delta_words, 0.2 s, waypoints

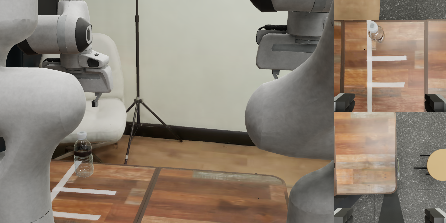R 289 246 858, -1 100 -4, 98 1 -18, 78. L -255 377 1151, 0 100 0, 99 0 -16, 78. Camera 694, 0 33 94, 100 0 0

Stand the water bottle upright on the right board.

L left 10 down 34 away 39 tipright 1
